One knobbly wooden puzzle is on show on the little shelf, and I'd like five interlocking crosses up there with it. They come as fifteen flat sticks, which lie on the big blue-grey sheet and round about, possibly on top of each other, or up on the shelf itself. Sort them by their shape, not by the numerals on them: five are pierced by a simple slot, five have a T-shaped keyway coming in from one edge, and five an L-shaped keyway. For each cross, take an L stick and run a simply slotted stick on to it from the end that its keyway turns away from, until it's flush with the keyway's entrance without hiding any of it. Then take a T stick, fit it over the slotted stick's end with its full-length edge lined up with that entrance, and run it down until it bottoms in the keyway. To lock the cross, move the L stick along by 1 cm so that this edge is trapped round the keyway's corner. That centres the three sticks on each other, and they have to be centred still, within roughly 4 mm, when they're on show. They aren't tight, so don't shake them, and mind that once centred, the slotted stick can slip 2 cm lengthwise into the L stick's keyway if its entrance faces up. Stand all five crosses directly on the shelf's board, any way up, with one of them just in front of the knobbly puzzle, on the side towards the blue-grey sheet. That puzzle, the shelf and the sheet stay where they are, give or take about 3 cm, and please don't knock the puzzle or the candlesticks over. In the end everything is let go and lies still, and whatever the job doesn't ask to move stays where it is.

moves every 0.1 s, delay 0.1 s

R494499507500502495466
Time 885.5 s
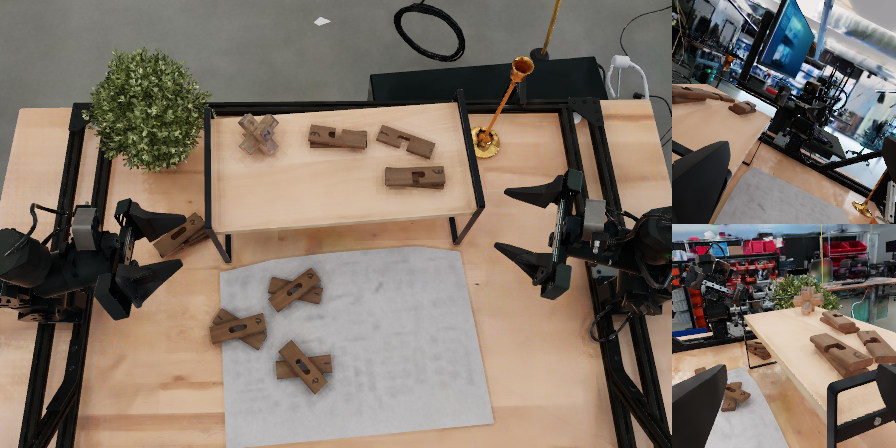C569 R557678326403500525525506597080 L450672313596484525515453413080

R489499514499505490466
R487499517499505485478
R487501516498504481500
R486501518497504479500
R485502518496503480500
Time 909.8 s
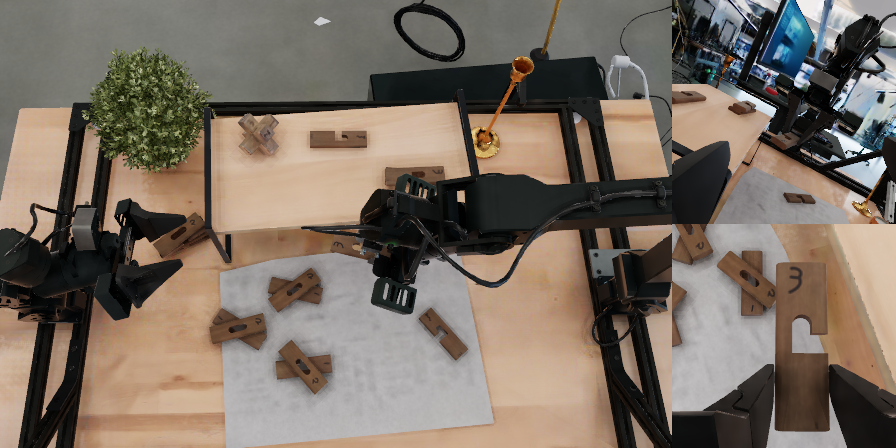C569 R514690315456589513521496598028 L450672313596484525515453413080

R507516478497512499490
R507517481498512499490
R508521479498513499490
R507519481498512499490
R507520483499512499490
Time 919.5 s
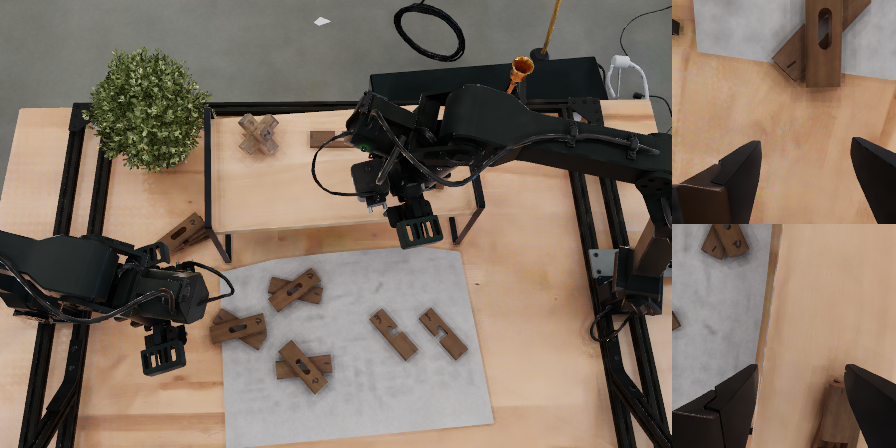C569 R516682334473596507474486596045 L443710294518598499527494404046

R497498514497504501500 L505504498500500504500
R497497514497504501500 L505505499501500505500
R497496514497504501500 L505505499501500505500
R497496514497504501500 L504505498500500504500
R497497515497504501500 L504504498500500504500
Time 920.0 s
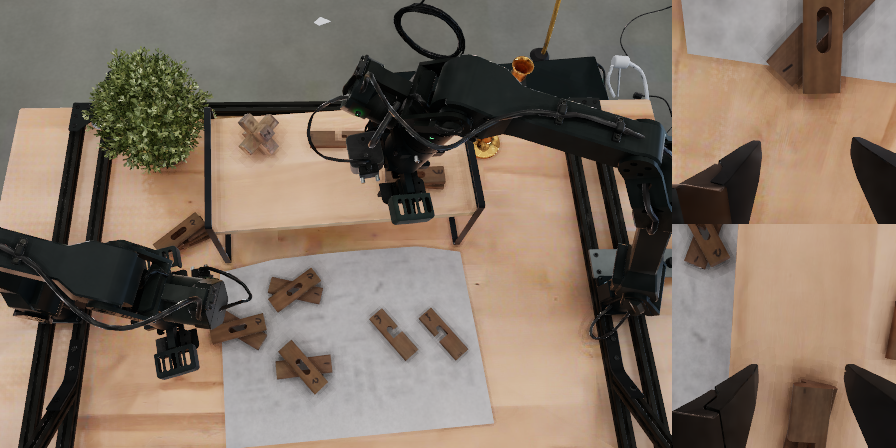C569 R515681341472596503481491598045 L445712293510599500528497404046

R498498513497503501500 L504504499500500504500
R498499513497503501500 L506505499500500504500
R498500513498503501500 L507505498500500503500
R498501513498503502500 L507505498501500503500
R498501512498503502500 L507505499
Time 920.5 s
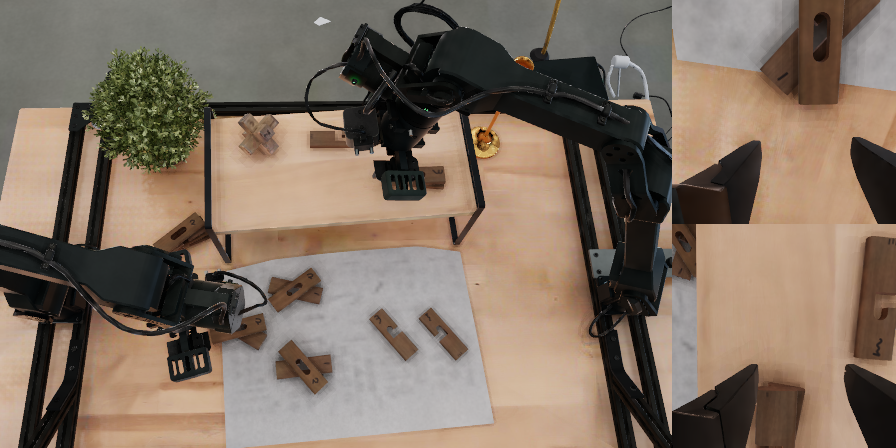C569 R513681348471596500487496599045 L448714292504600500528499404046

R498501510498502501500 L506504499500500502500
R498501510498502501500 L506504499
R499501509 L505503498500500502500
R499500508499502501500 L504503499
R498500507499502500500 L505503499500499502500
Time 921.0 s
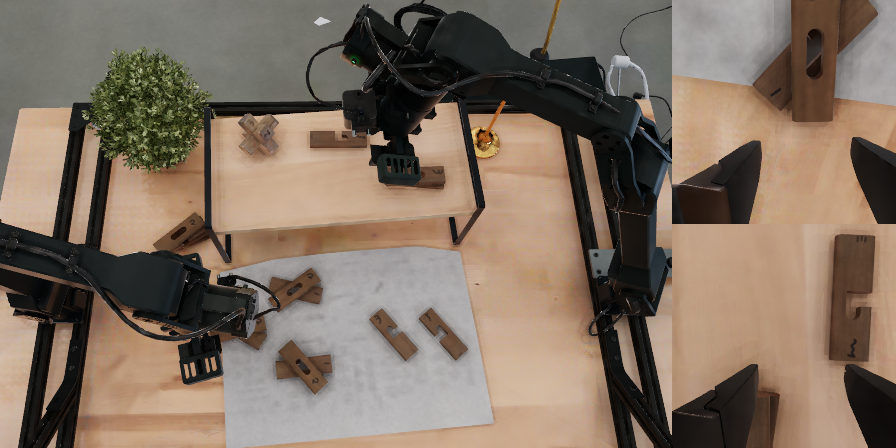C569 R512682353469595498491499600045 L450716292501600500528500404046

R499500507499502500500 L504503500
R499500505 L503502500
R500501504499501501500 L502502500
R499501504 L503502500
R499502504 L503502499
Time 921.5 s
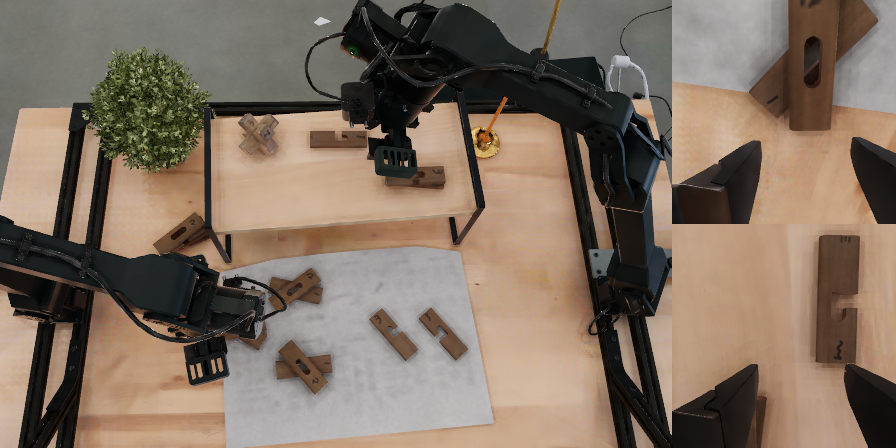C569 R512682356469595497493500600045 L452717291499600500528500404046

R499501505500501500500 L503502499
R499501504 L504502499
R500501505 L504502500500500501500
R500501505500501500500 L504502500
R500502505 L504502500
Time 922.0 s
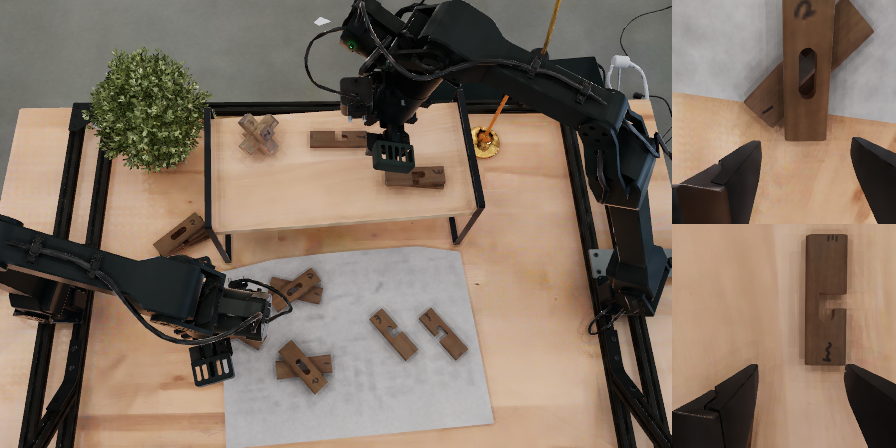C569 R511683358469595497495501600045 L454718291499600500528500404046

R499501505500501500500 L503502500
R499501504 L503502499
R499501504500501501500 L503501499
R500501502
hold
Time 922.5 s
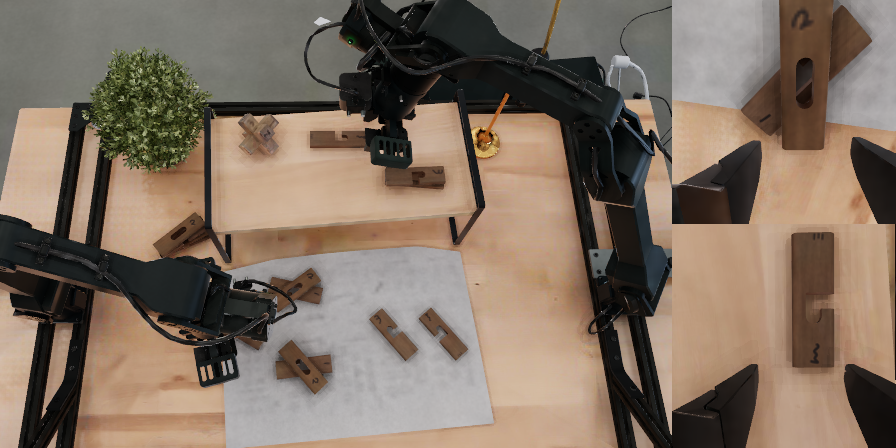C569 R511684360469595497496501600045 L455719291498600500529500404046

hold
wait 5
R501501500 L500502500
R501503501 L499503500
R501505500 L499503500
R501505500 L499503500
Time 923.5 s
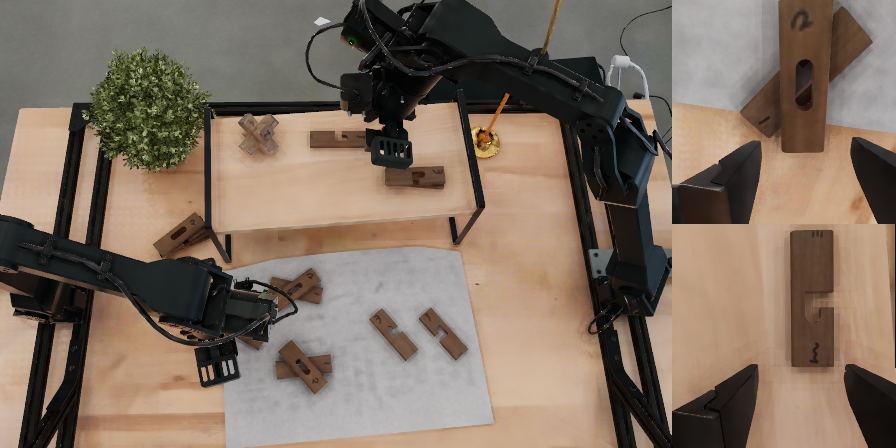C569 R511685360468595498496501600045 L455719291498600500529500404046

R501505500 L500503500
R502504500 L500503500
R502505500 L499503500
R501504500 L499503500
R499503502 L499503500
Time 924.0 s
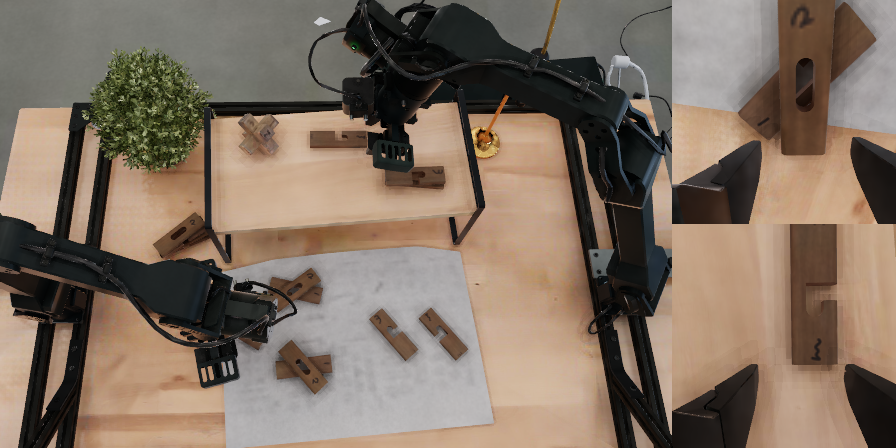C569 R512687360468595498497501600045 L455721291498600500528500404046

R497501502 L500502500
R496501502 L499503500
R495501502 L500503500
R496501502 L499503500501501501500
R496501502 L499502500
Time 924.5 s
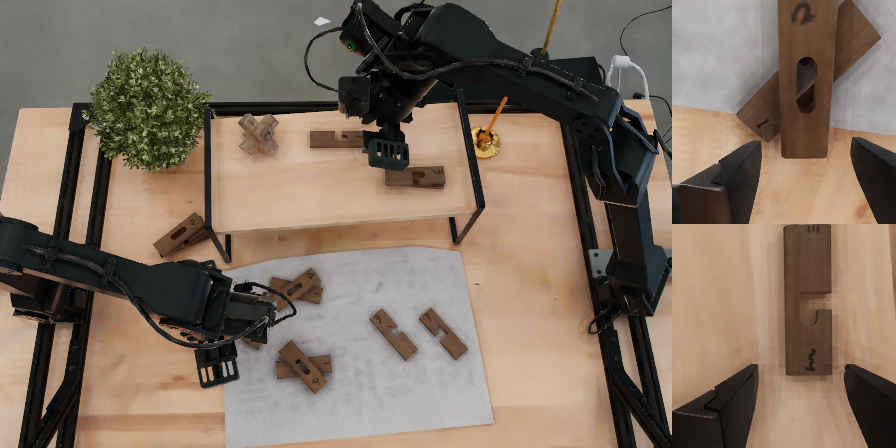C569 R510688361468595498497501600045 L454722291498600500528500404046

R496501502 L500502500
R496501502 L500502500
R495502502 L499502500
R495501502 L500502500
R498501501
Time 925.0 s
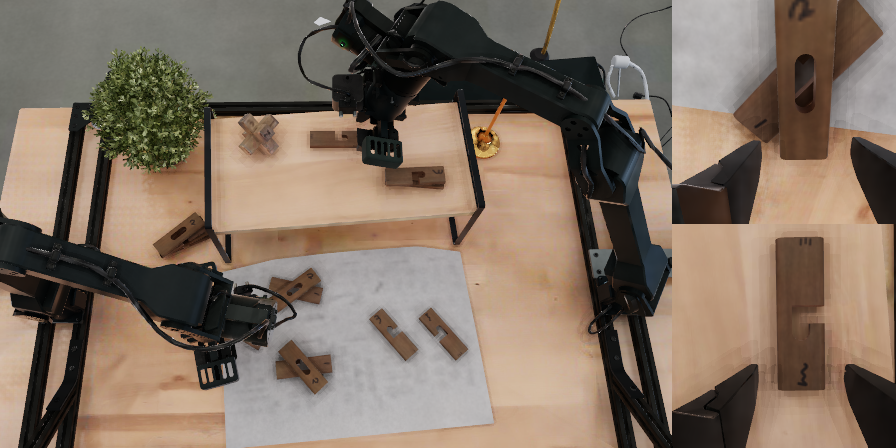C569 R508688362468595498497501600045 L454723291497600500528501404046

R499502500 L500503500
R500504500 L500504500
R500504500 L500505500
R500505500 L500505501
R500503500 L499505501
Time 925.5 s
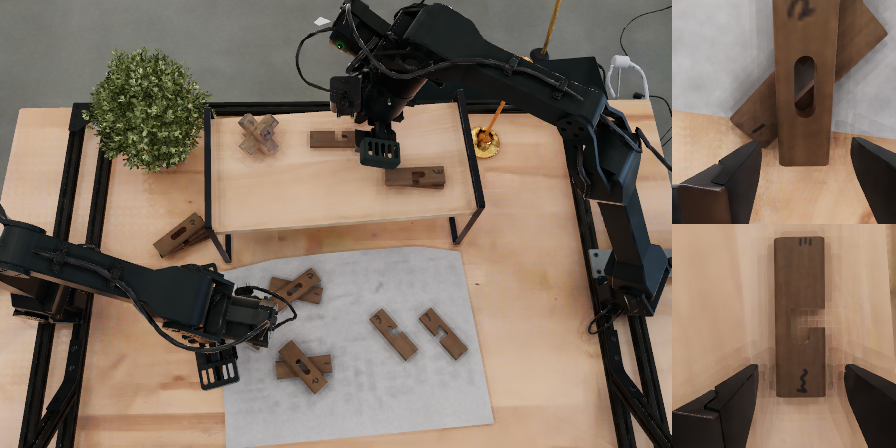C569 R508690362468595497497501600045 L454724290498600500527501404046

R500503500 L499504500
R500503500 L500504500
R500502500 L500503500
R500503500 L500503501
R500502500 L500502501
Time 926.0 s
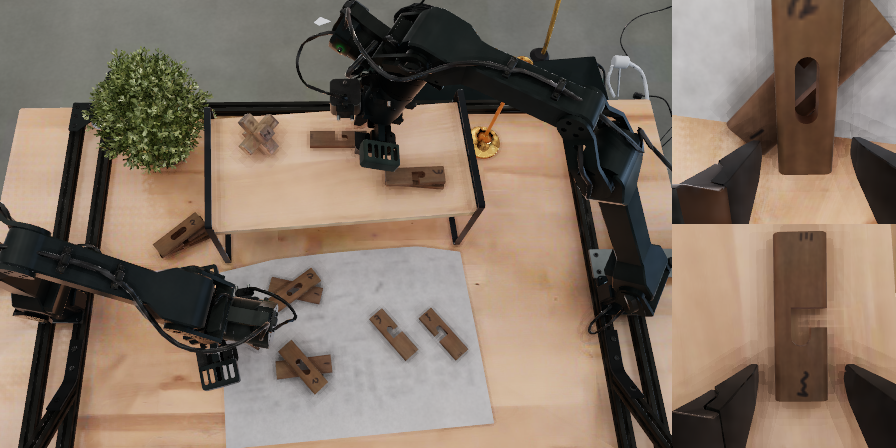C569 R508691362468595497496501600045 L454726290498600500527501404046

L500501500
hold
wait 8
R501501500500499500500
R500501500
R500501499
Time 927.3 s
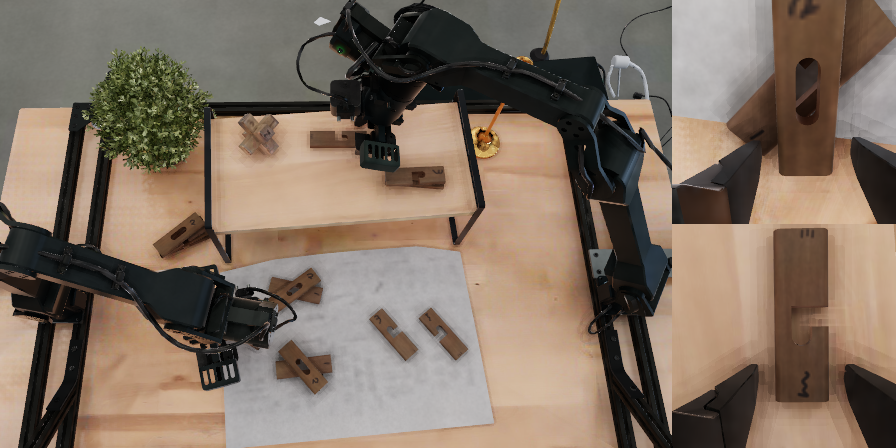C569 R508692362468595497496501600045 L454726291497600500527501404046

hold
hold
hold
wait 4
R500500501 L500499501
R500500501500500499460 L500499500499500499460
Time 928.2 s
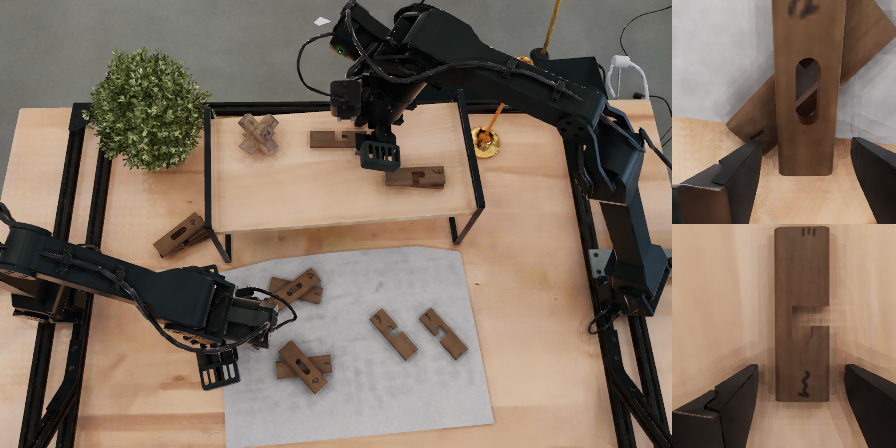C569 R508692362469595497496502600045 L454726291498600500527501404046

R500500500500500499460 L500499500500500499460
R500500500500500500468 L499500500500500500467
R500500500500500500473 L499500500500500500473
R500501500500500499473 L500500500500500500473
R499500500500500500473 L499500500500500500473
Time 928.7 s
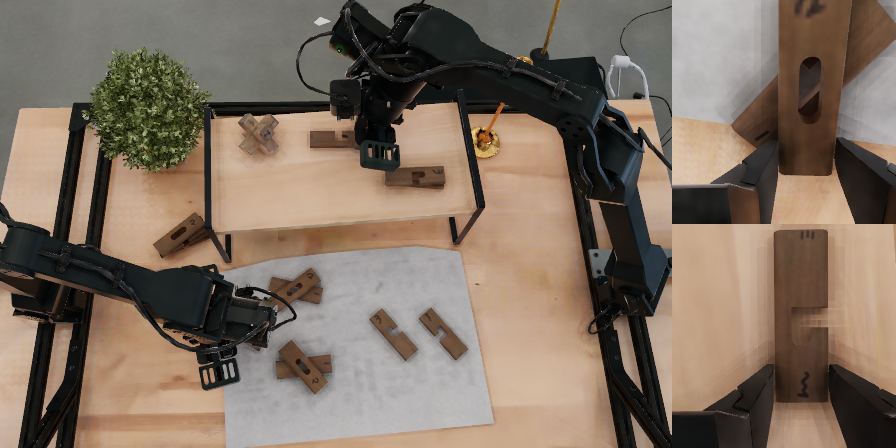C569 R508691362469595497496501600028 L454726291498600500528501404028

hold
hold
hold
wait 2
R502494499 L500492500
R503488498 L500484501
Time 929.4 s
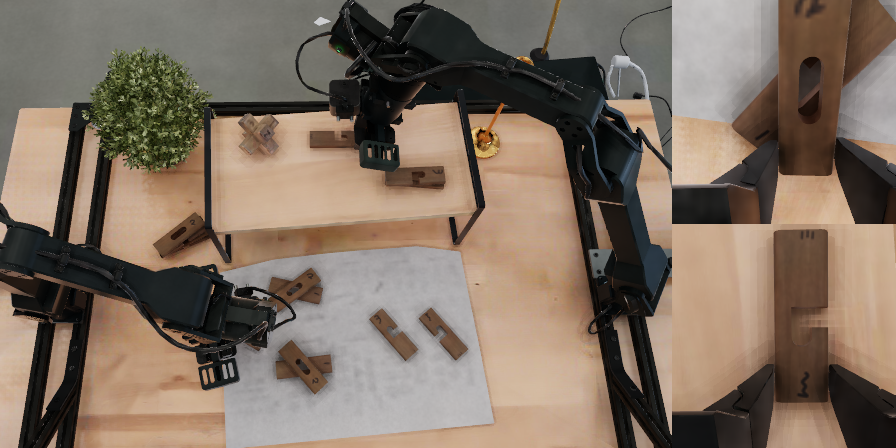C569 R508691362469595497496501600028 L454726291499600500528501404028

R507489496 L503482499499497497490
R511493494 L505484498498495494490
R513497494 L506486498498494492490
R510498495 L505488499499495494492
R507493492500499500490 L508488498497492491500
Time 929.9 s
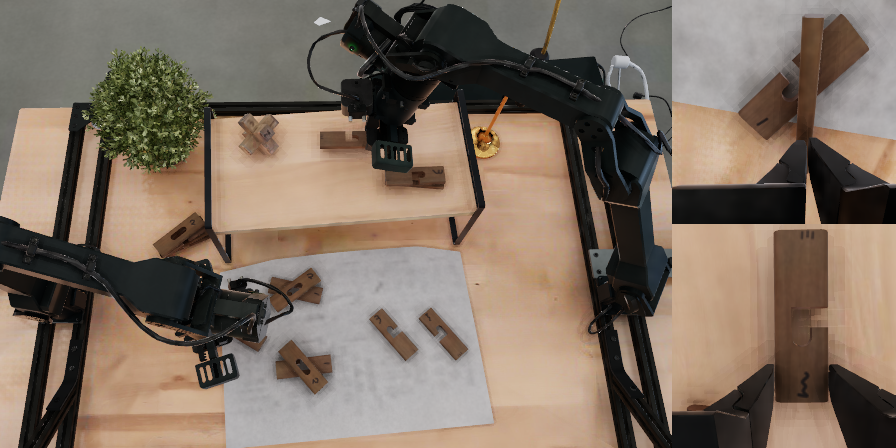C569 R512688360469595497496502600028 L455718290505600499533497406000

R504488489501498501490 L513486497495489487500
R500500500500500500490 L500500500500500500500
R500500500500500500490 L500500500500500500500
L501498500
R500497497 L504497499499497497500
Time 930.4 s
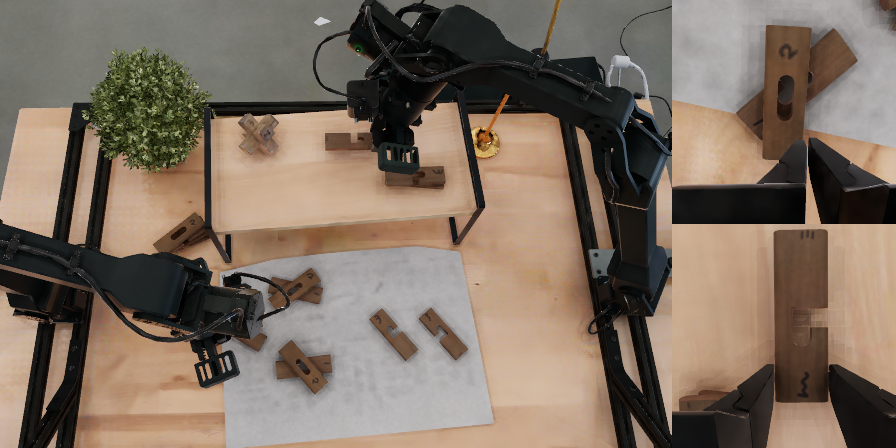C569 R514686358469595497495501600028 L457716290513599497539492408000

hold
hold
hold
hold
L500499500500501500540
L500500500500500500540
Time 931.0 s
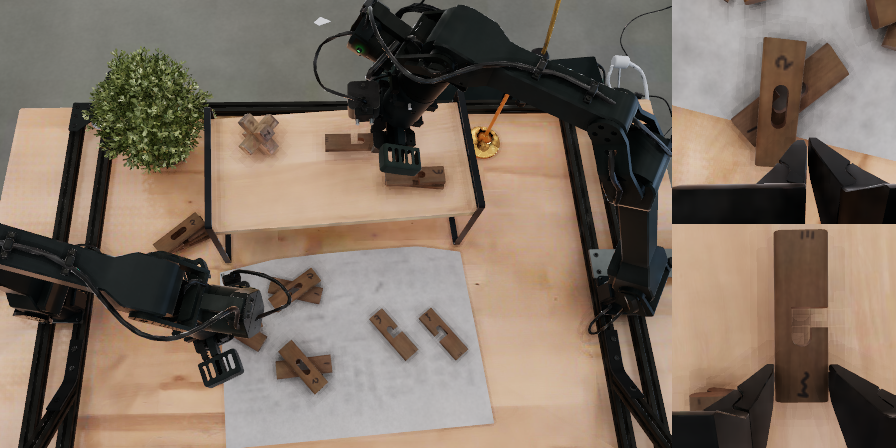C569 R514686358469595497495501600028 L458715290515599497541491409005

L500500500500500500536
L500500500500500500516
L500500500500500500505
hold
hold
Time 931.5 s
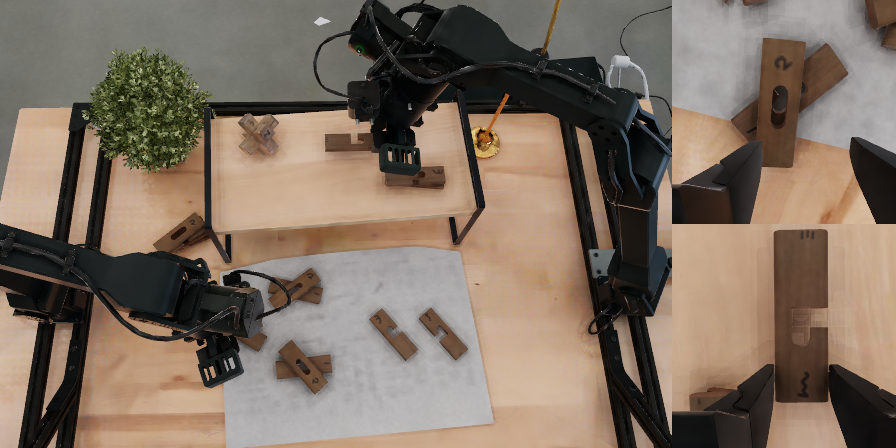C569 R514685358469595497495501600028 L458715290515599497540491409045

hold
L497504501501502502500
L495507502501504505500
L493509503501504506500
L494509503501504505500
L496506501501503503500
L496505501501503504500
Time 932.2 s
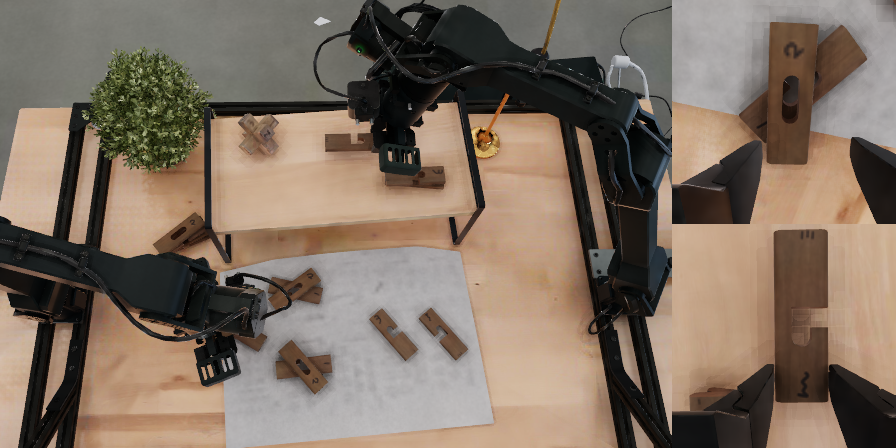C569 R514685358469595497495501600028 L456718291508600498536495407045

L496505501501502504500
L495506501501503504500
L496506501501502503500
L497505501501502503500
L496505501501502503500
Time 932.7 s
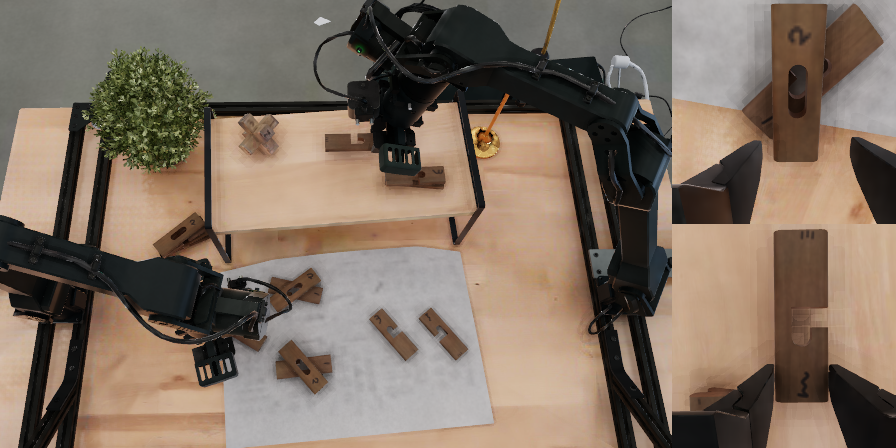C569 R514685358469595497495501600028 L454721291502600499532498405045

L497504502501502503500
L498503502501502502500
L499504501
L499505500
L499505500
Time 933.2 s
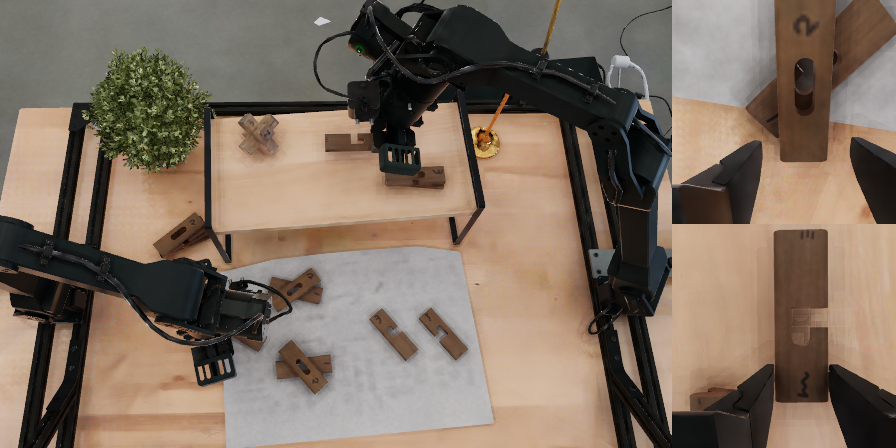C569 R514685358469595497495501600028 L453723292499600500530500405045

L499505500
L500505500
L500506500
L499505500
L499504500
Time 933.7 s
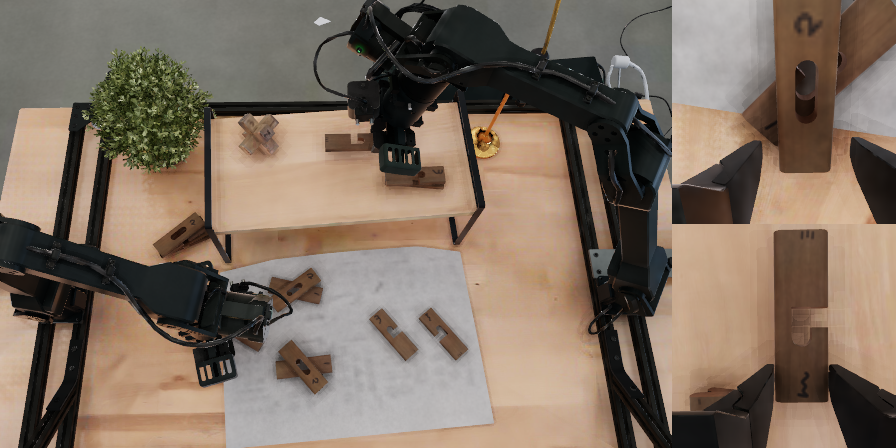C569 R514685358469595497495501600028 L453725291499600500530500405045

L499502500500500500460
L500501500500500500460
L500500500500500500467
L499500500500500501473
L500500500500500500473
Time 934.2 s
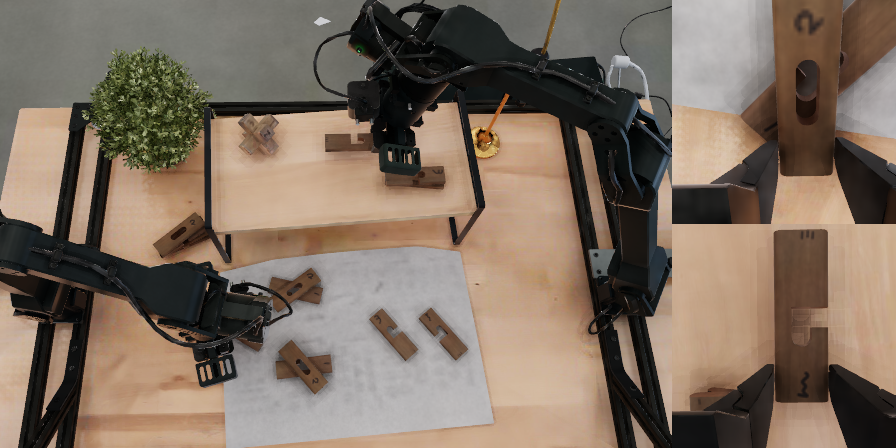C569 R514685358469595497495501600028 L453726291499600500530500405028

L500500500500500500473
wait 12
R501498499 L500494500
R502495496 L500488500
R502495496 L502486500
R503492495 L506485499499496494490
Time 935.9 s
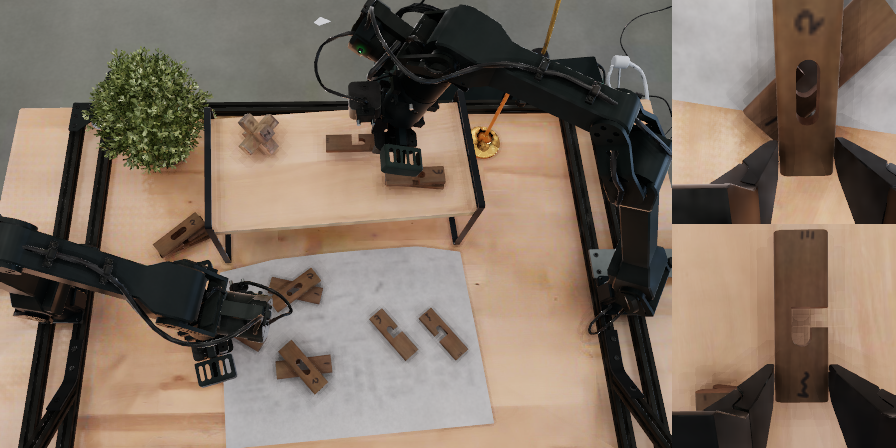C569 R514685357469595497494501600028 L453723291498600500530500405028

R504491493500499500490 L509484497497492488490
R506489489500498500490 L512485496495489485490
R508488487500497500490 L513488495495488484490
R507490486 L513490496495490487490
R506493486500497500490 L510492497496493490490
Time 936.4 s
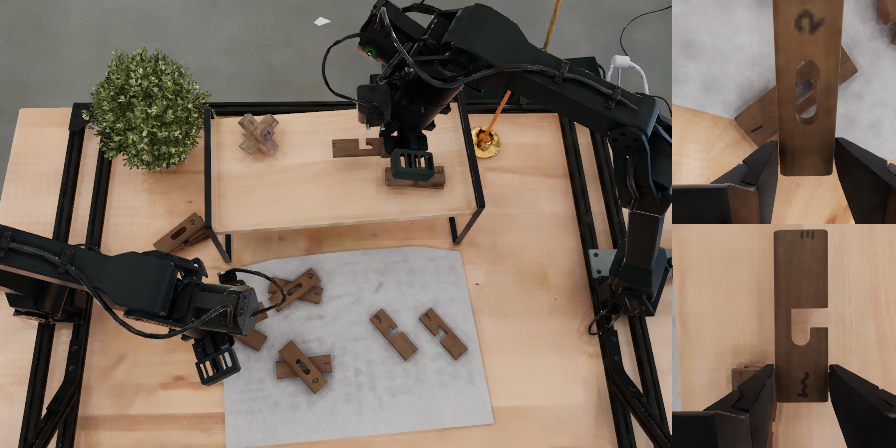C569 R517679352469595496492501600028 L458717290519598496543488410028

R505495487501497501490 L510492497497494491490
R504496489 L508494497497495493490
R504497489500498501490 L510494497497495493490
R504497487500497500490 L511493497497495492490
R505498487500497500490 L512492496497495491490
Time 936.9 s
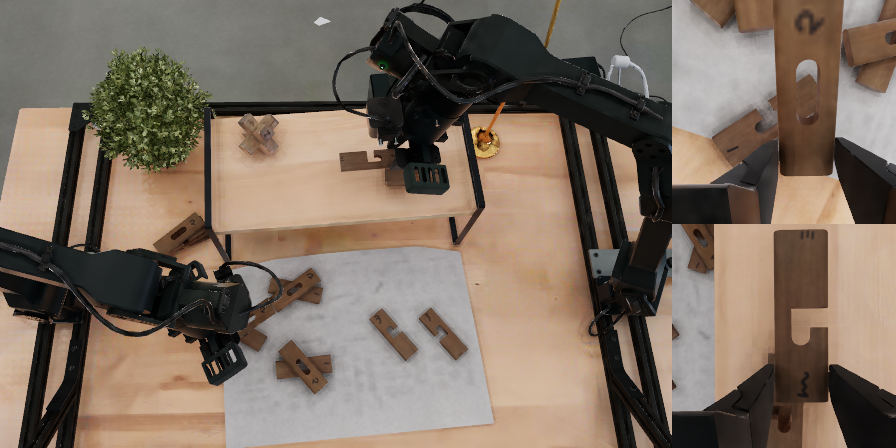C569 R520677346468595495487501599028 L462714289533594494549478416028

R504498487500497500490 L511493497497495492490
R504499487501497500490 L512493497497495492490
R504499487501497501490 L512493496497494492490
R504500486500496501490 L513492496496494491490
R503500488500497500490 L512493497496495492490
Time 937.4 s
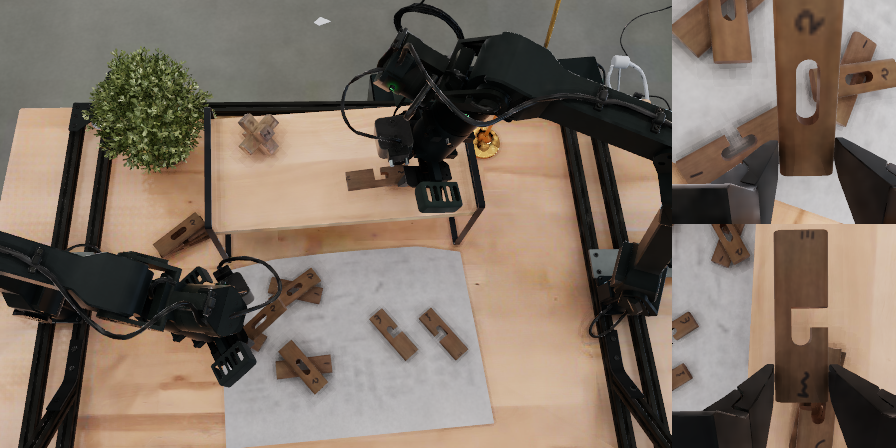C569 R522676339468594494482500598028 L468710288547588494553467422028

R503501488500497500490 L512494497497495492490
R503501486500497501490 L513493496496495492490
R504501486501497501490 L513493496496495492490
R503501487501497501490 L513493496496496493490
R503502487500496500490 L513493496496495493490
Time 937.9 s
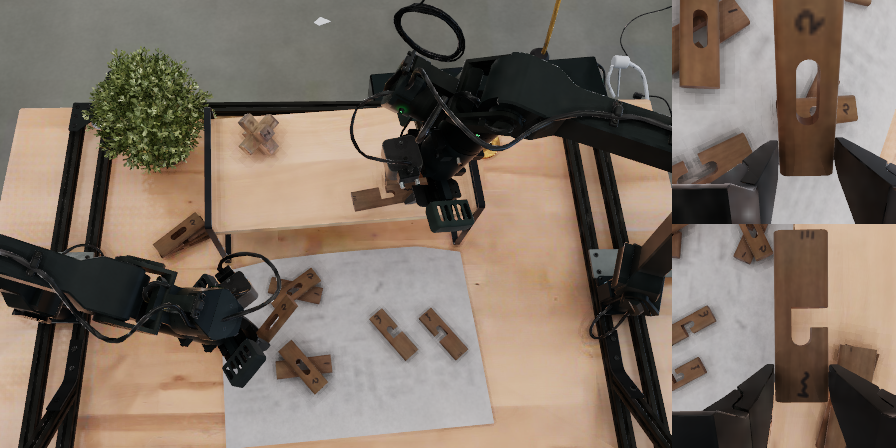C569 R524676333467594492476499597028 L475707286559580494554455429028

R503503488500496500490 L513494496495495493490
R503503487500496500490 L514494496495495492490
R503502487500497501490 L513494497495495493490
R503503487500496501490 L513494497495495493490
R503503487501496501490 L513494497494495493490
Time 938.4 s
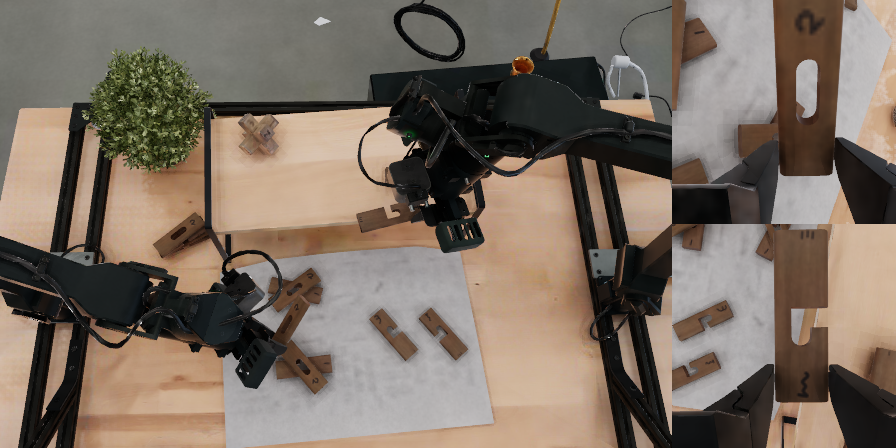C569 R526678326467594490470499595028 L481704285570571494553443437028

R503504486501496500490 L514493496494496492490
R502504487500496500490 L512494497495496493490
R502504487500496501490 L512494497495496493490
R503504487500496501490 L513494496494495493490
R503504486500496501490 L514494496493495493490
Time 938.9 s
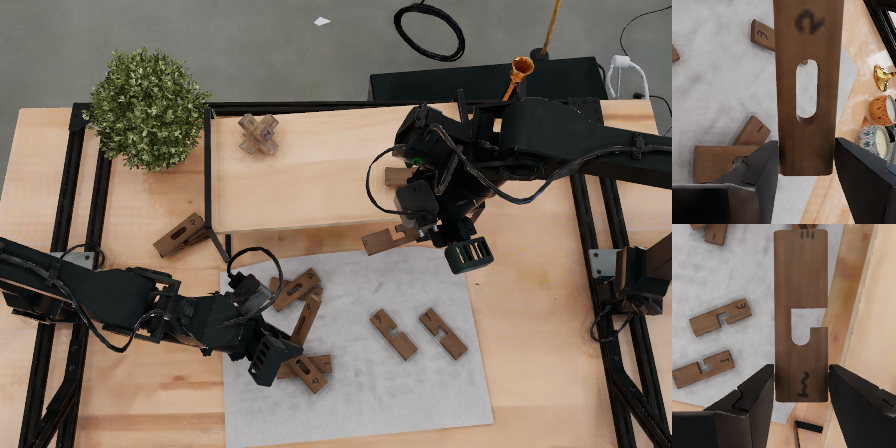C569 R528680320467594488463499593028 L488701283579561494549431446028

R503504488500496500490 L512494497494496493490
R502504488500496500490 L511496497495496493490
R502504487501496501490 L512495497494496493490
R502505486500496501490 L513494497493496493490
R502504488500496501490 L512494497494497494490
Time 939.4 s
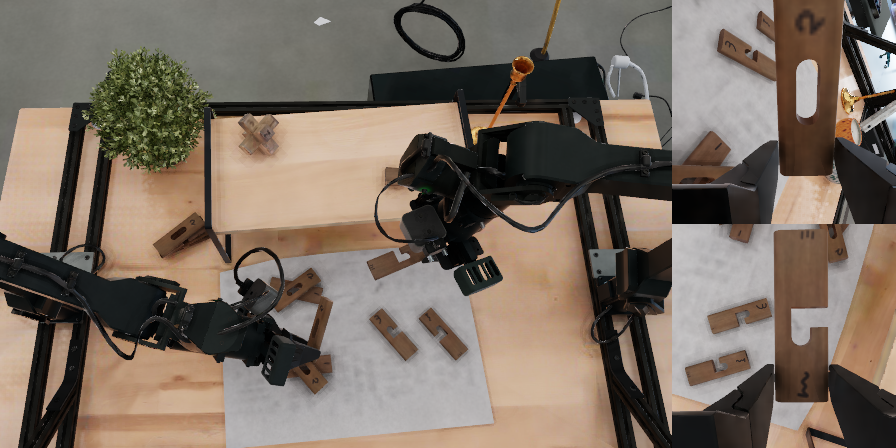C569 R529682313467593486456498590028 L494699282586550495544421457028

R503504488500496500490 L511495497494497494490
R503505487500496500490 L511495497493496493490
R503505487500496501490 L512495497492496493490
R503504489500496501490 L510496498493497493490
R503504490501496500490 L510496498493497493490
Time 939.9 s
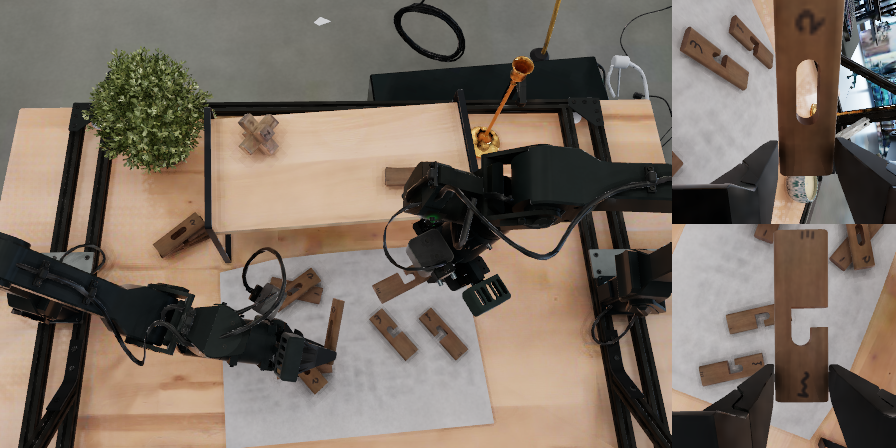C569 R531684307467593484450498587028 L500697280592539495536412469028

R502503490500497500490 L510495498493497493490
R502503490500497501490 L510496498493497494490
R502503492500497501490 L509496497494498495490
R501502495 L506497499496498496490
R501501495 L505497499496498496490
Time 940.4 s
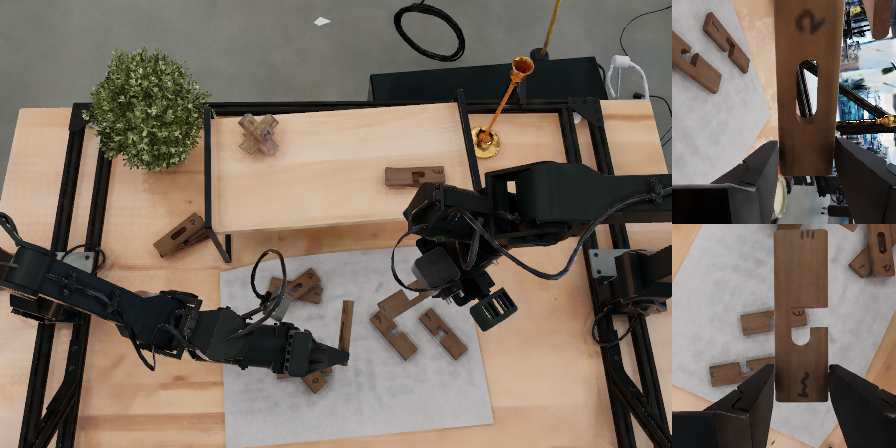C569 R532686302468593482445497584028 L505695280596529496528406480028

R501502495500498500490 L506498499495498495490
R501502495 L506498499494498495490
R501501496 L505497499495498496490
R501501496500499500490 L505498499496499496490
R501501497 L505498499496499496490
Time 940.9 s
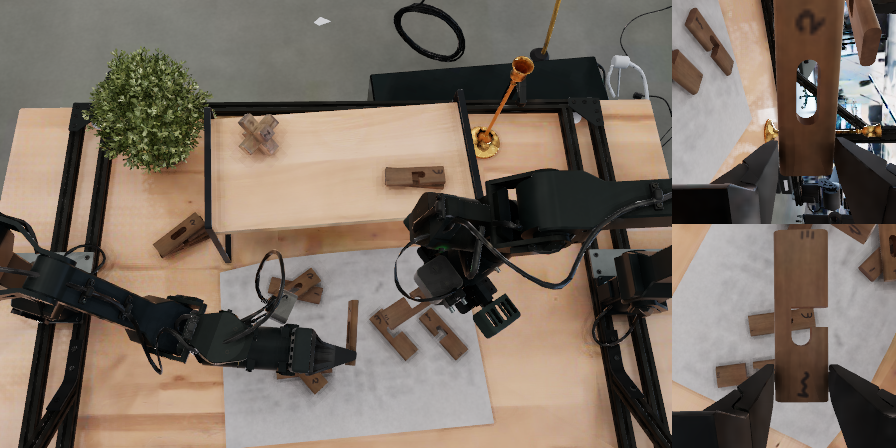C569 R533686300468593481443497582028 L507694279598521498521403488028

R500501498501499500490 L505498499496499497490
R500501497 L505497499497499498490
R501500498500499501490 L505498499497499498490
R501501498 L505498500497499497490
R500501498 L505498500497499497490
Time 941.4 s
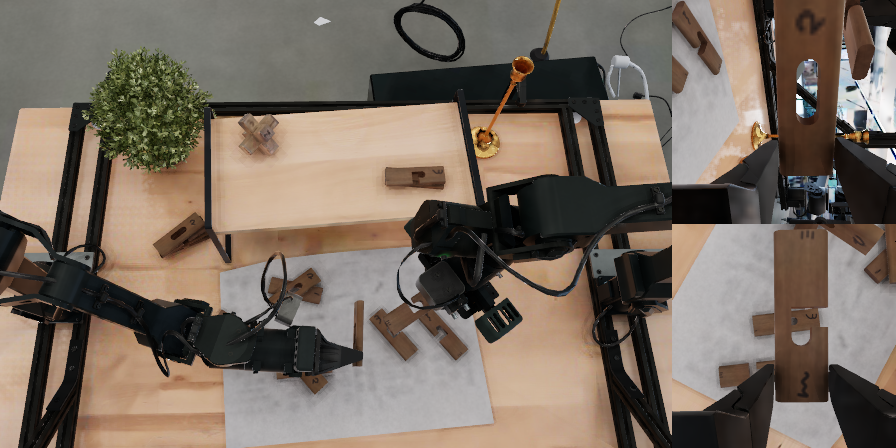C569 R534687299468593481442497581028 L510694279599516498516402494028

R500501498500499500490 L505498499497499498490
R501501498 L505498499497499498490
L505498499497499497490
R501500498 L504498500
L502499500
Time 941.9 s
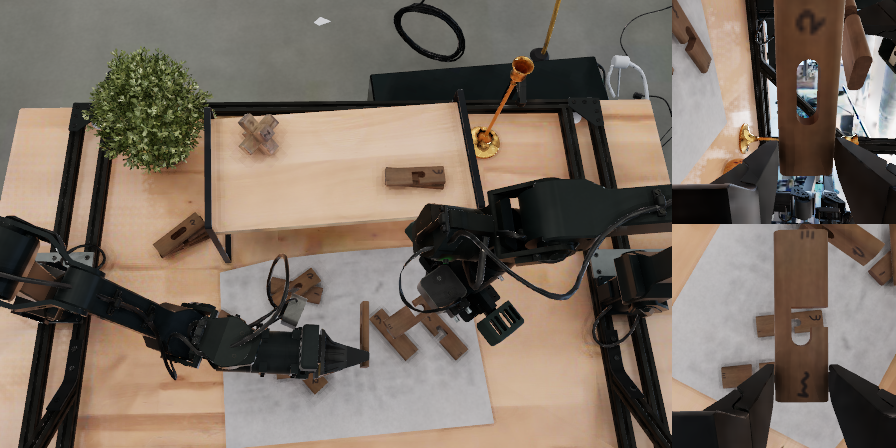C569 R534687298468593481441497581028 L512693279599512499512401499028

hold
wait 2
R499502500
R498504500
R498505499
R498505500
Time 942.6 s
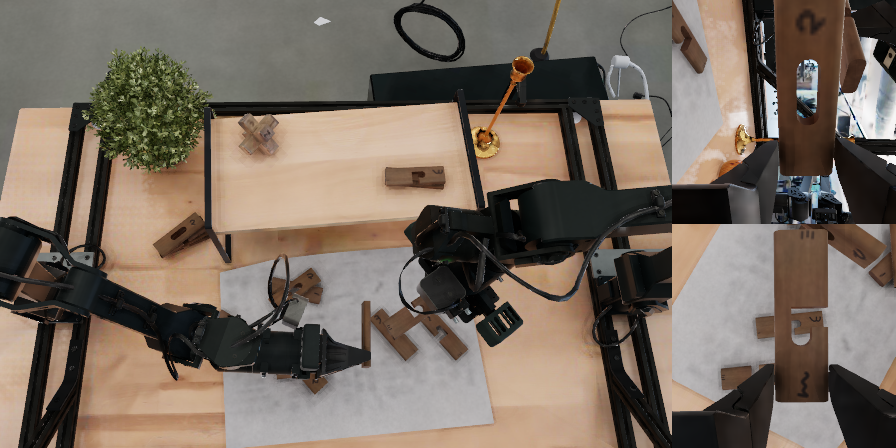C569 R534688298468593481441496581028 L513693279599511500511401499028

R497505500
R498505500
R498505499
R498505499
R498505499
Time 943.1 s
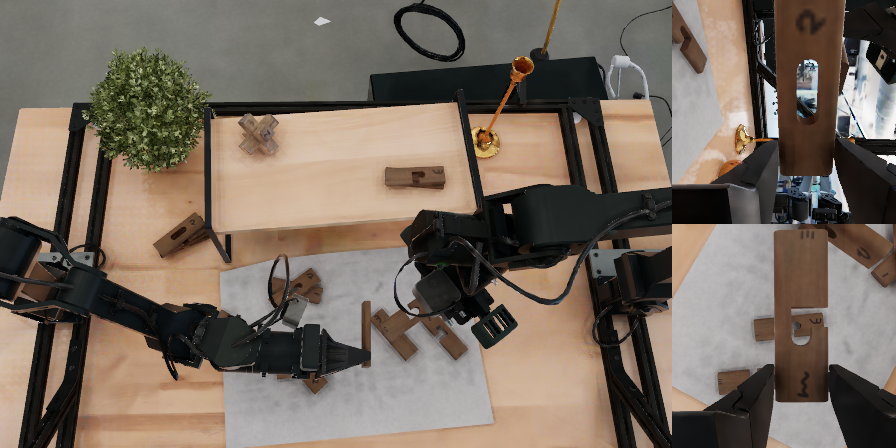C569 R533690297468593481441496581028 L513693279599511500511401499028

R498504499500500501490
R497504499
R497505500
R497504499
R498505499
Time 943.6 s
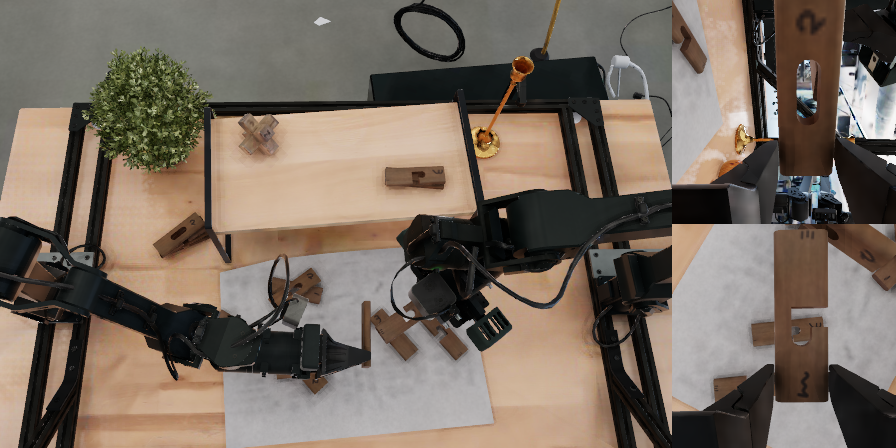C569 R531692297467592481441496581028 L513693279599511500511401499028

R498505500
R498506500
R498505499
R498503500
R498500501
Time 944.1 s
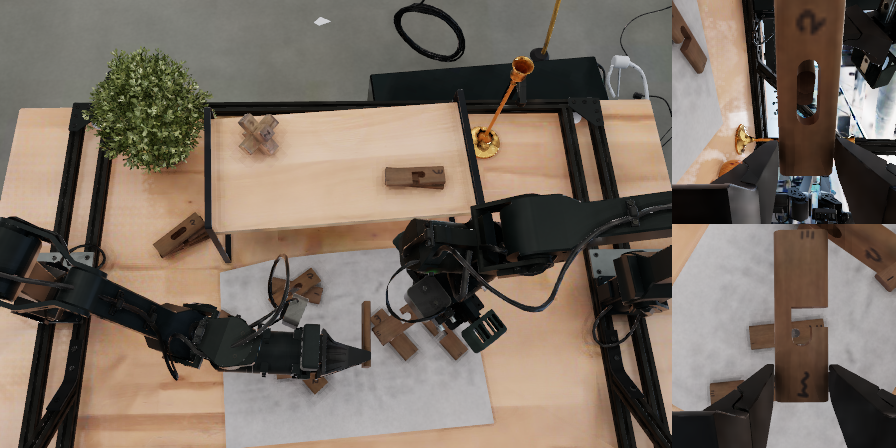C569 R531695296467592481441496581028 L513693279599511500511401499028

R497500501
R496499501
R496499501
R497500501
R498500499499504501490
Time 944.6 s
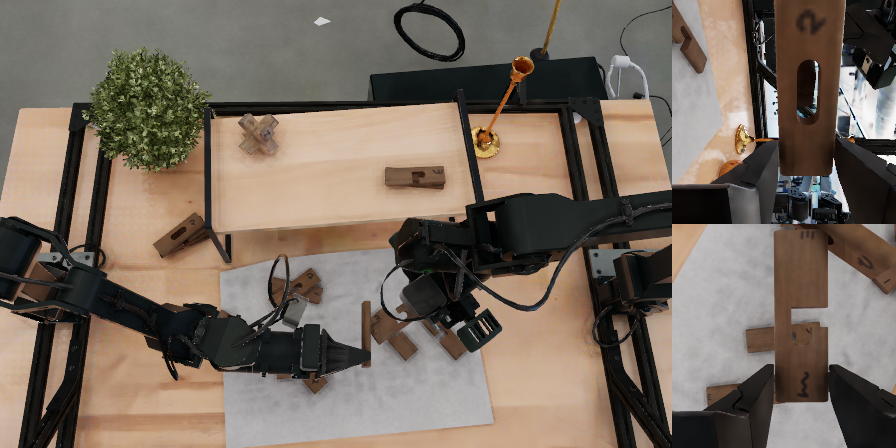C569 R529694297467592481441496581028 L513693279599511500511401499028

R500500496499508501490
R502501495499510500490
R501500496499510500490
R500500496499510500490
R500500495499510500490
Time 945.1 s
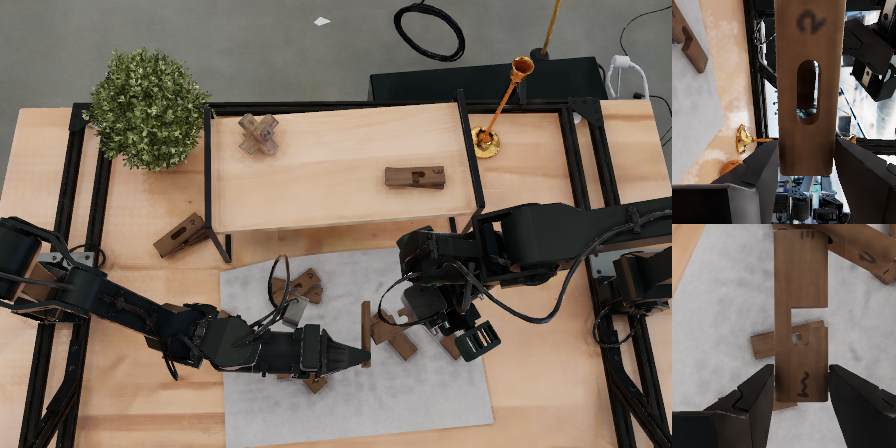C569 R530695295465592484452497588028 L512693279599512500512401499028

R500500496499510500490
R500499496499509500490
R499499497499506501490
R499499498499507501490
R499499497499508500490
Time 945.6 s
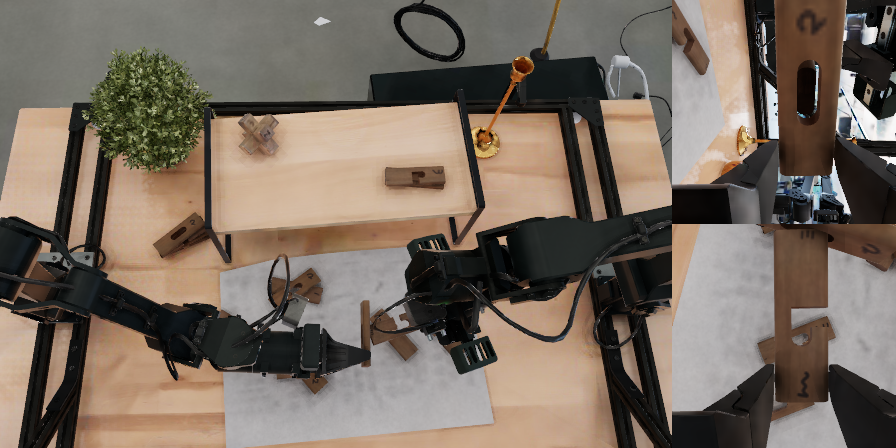C569 R530695293463592487465499594028 L512693279599512500512401499028

R499499496499509500490
R498499496499509501490
R498499496500508501490
R500500500500500500490
R500500500500500500490
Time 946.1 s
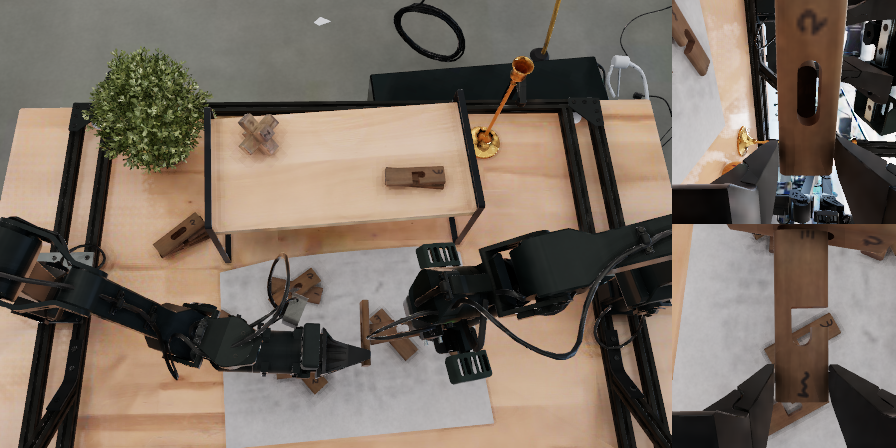C569 R531695290462592491478500597028 L512693279599512500512401499028

hold
hold
R500500502
R500500502501500501490
R498500501500501501490
